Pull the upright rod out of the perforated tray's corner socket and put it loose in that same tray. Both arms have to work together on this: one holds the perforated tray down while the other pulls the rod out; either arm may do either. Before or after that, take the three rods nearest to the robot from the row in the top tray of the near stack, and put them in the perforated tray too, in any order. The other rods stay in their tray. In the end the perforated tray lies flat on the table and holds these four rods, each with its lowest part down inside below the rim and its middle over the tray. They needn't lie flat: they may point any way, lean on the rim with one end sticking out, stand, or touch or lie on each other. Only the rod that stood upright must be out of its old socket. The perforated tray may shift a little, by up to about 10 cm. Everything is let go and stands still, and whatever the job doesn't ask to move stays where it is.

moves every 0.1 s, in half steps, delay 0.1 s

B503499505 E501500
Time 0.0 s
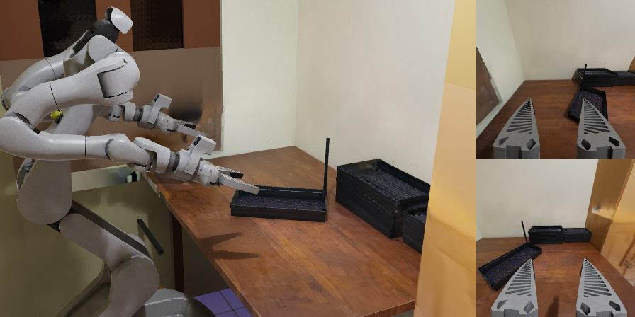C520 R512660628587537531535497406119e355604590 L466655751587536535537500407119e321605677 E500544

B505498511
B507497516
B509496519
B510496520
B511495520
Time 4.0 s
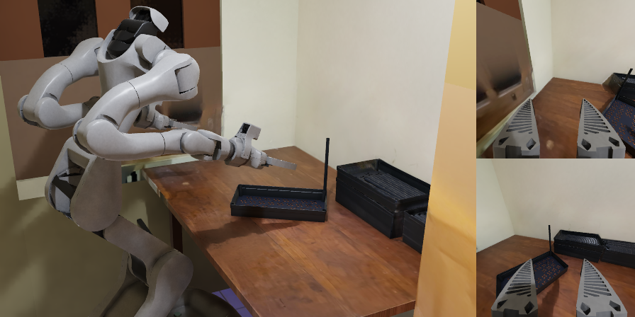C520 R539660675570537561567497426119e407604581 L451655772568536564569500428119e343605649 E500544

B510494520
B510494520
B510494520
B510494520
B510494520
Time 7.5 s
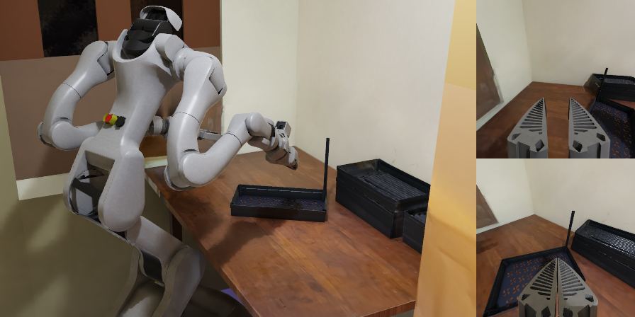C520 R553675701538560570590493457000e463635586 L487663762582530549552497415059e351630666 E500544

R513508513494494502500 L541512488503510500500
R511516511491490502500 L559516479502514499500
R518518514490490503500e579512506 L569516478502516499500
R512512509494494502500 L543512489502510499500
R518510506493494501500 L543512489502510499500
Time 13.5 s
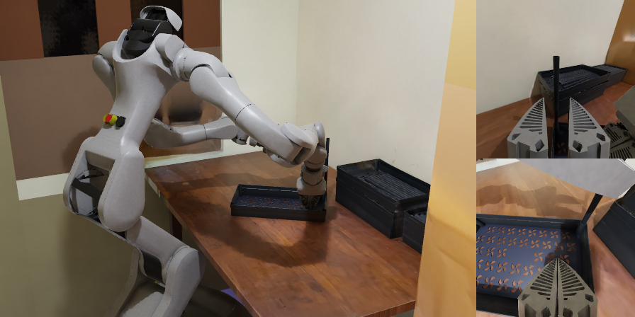C520 R567721712503587549600499495000e529627601 L586683733593537492491500400059e423645725 E500544

R498506494 L509504498501500507500e516486523
R498506494 L504502505501500504460
R498506494 L500504503500500503460
R498506494 L497506500497500502462
R498506494 L497506500497500502486
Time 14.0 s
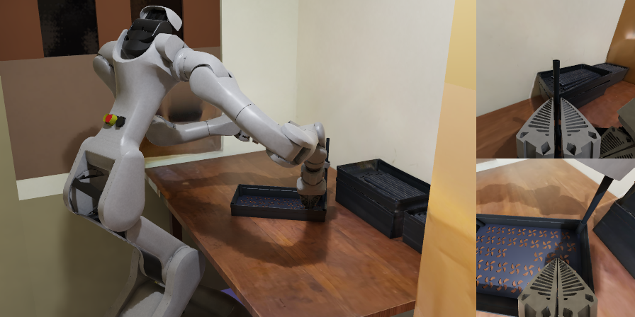C520 R567721712503587549600499495000e529627601 L588682733592539492491501400013e426643728 E500544

R498506494 L496506498498500501491
R498506494 L496506498498500501491
R498506494 L496504498498500501491
R498506494 L497504500
R498506494 L497506500
R498506494 L499504498
R498506494 L499504498
R498506494 L497504500
R498506494 L497504500
R498506494 L499504498
R498506494 L499504498
R498506494 L497496500
R498506494 L497486500
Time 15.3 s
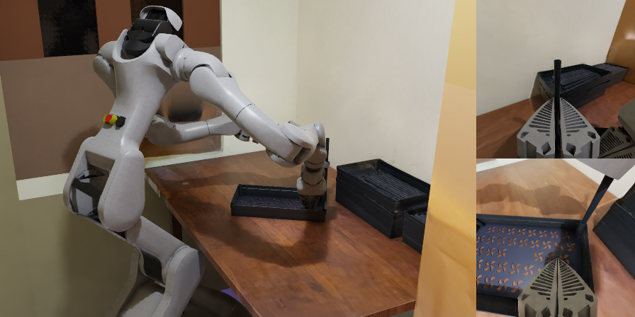C520 R567721712503587549600499495000e529627601 L588682733591540492491501400011e426642728 E500544

R498506494 L499466498
R498506494 L503448498
R499508493 L508432497
R500516487 L509426495
R502516483494502499500 L512414496499502493490e508490519
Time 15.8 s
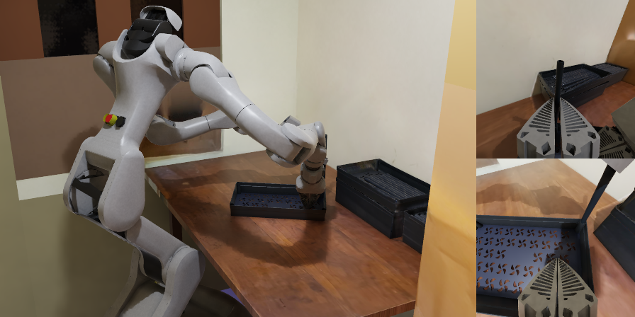C520 R567720713503586551600499496000e530627601 L586679734590543493492500400011e426642729 E500544

R501506492 L507430499e507488522
R501506492 L505456503
R501506492 L504478505
R501506492 L503490500
R501506492 L503490500
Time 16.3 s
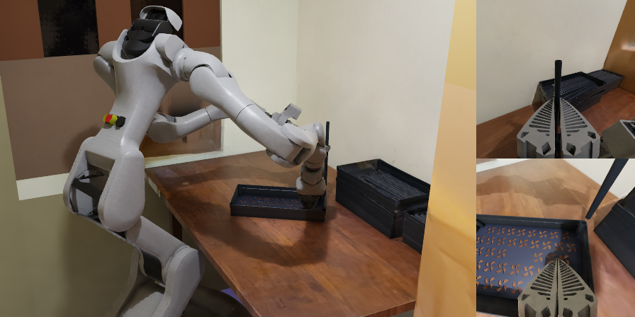C520 R567721712503587549600499495000e529627601 L588666733591541491491499400011e427641731 E500544

R501506492 L503490500
R501506492 L504490499
R501506492 L503492500
R501506492 L502494499
R501506492 L502496499
R501506492
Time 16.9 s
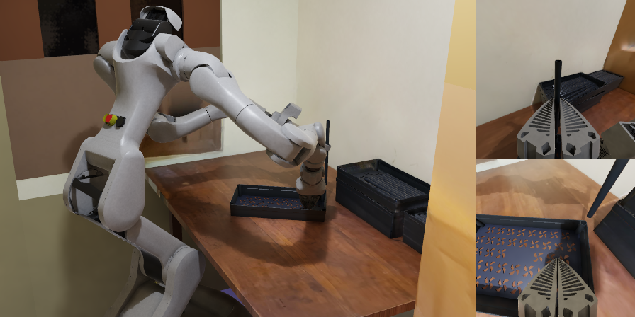C520 R567721712503587549600499495000e530627602 L588665733591540492491500400011e427641732 E500544

R501506492
R501488492494498499500 L496502498506504498491
R499470493492496499500 L492506499512510499491
R503444500490492497500 L486510501514514499491
R507430502488488497500 L482510506519516498491
R511422504488488497500 L479510506522518498491
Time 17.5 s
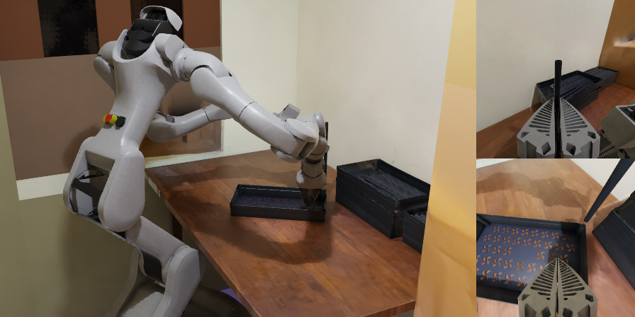C520 R567715711502590543600498500000e534624604 L586666731591540487483507402011e425640735 E500544

R512446506495494497500 L488506507514510499491
R524452501495494497520 L489506509513510497491
R529446492490490497520 L484510502518516496491
R552428495488488494514 L479516506522516498491
R543448499493494495500 L486514508516510500491
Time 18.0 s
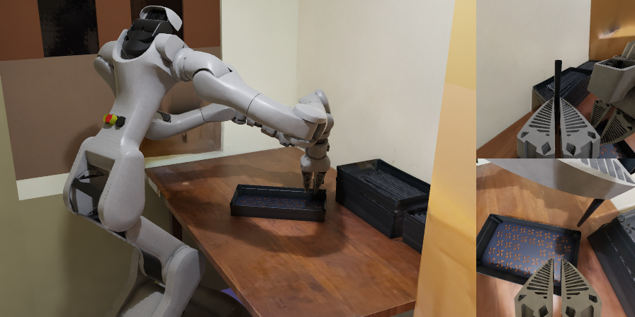C520 R569702709498594535600498510018e543615609 L582668730590539481471520407011e421638742 E500544

R552444505497496492500 L488512507514510499491
R547448491492492496500 L484512502519516498491
R561434493491490495500 L479518506520518500491
R548448503495494494500 L486512511513510500491
R552448508496494495500 L486514508514510499491
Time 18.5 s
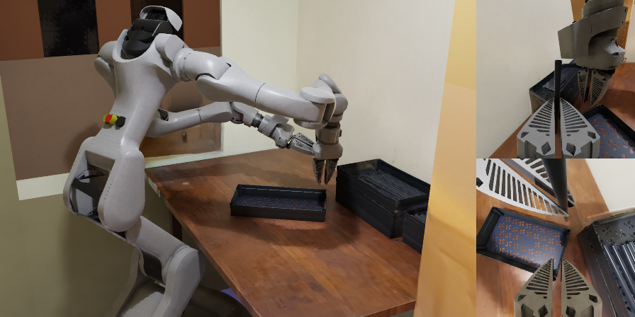C520 R580691707499596527598496517019e551606615 L579670730588541475460533414011e418636748 E500544

R553454494490490497500 L481518502519516498491
R568438500493490495500 L479518506520518500491
R546452507499494496500 L487514510513510500491
R548466503496494495500 L486512508514510499491
R558476490489490496500 L482518504520514500491
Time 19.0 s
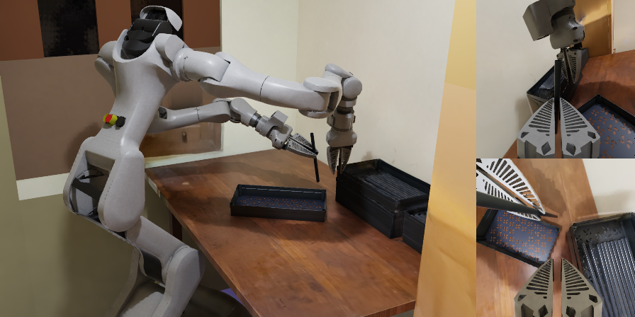C520 R591682704499598520597496525019e555600620 L575672729585542470452543424011e416633752 E500544

R570466496490488497500 L479518506522518498491
R547472504496492498500e514468524 L486514508513512500491
R555470508498494494500 L486514508513510500491
R567480498493490495500 L482516504519514498491
R578482495492488496500 L478518505522518498491
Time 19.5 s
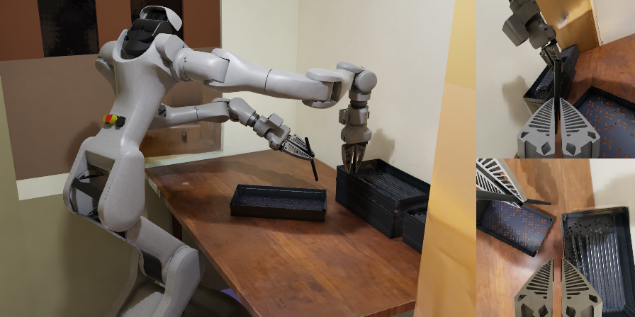C520 R605680699500600509594497534019e558595627 L571674728582545465444554437011e415630756 E500544

R554472511499494496500 L485514507514512502491
R551484513499494496500 L486514508516512500491
R555516495493490498500e506488546 L481518505519516498491
R560518496493490498500 L479518506522518498491
R536516507 L475522507526522497491
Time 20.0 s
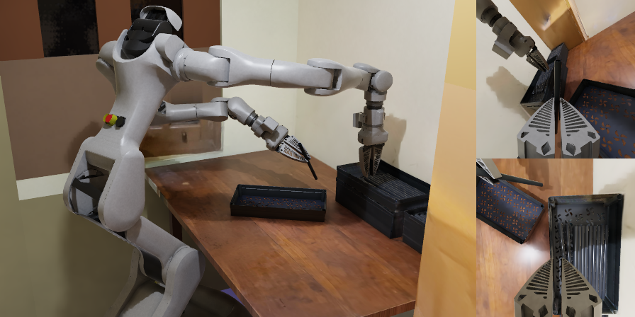C520 R620681696502600502591498541019e560590636 L567677727578549461437563454011e415626760 E500544

R509530505 L471522505529526498491
R497534500 L468524508532526498491
R494528499e501494504 L471522508530526496491
R494520499e502488503 L469522506530528496491
R506498511 L471522508532528498491
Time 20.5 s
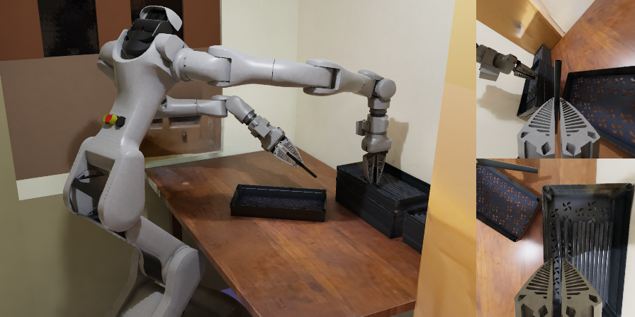C520 R622687696502600501590498543019e560590640 L560681726570556456433573486011e416620765 E500544

R502498509 L471520508532526498491
R498502504 L471520508530526496491
L469520506530528496491
Re502484503 L471520508530528496491
Re502480503 L472520507530526496491
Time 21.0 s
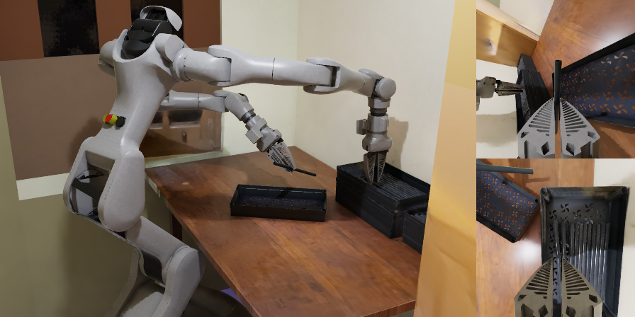C520 R622688696502600501590498543019e560589640 L552686725561566455436574522011e418614768 E500544

R509486511 L472520507530526496491e503488508
L471516502530528496491
R499504496 L472516499530528496491
R498504497 L472516499532528495491
L473514501529528495491
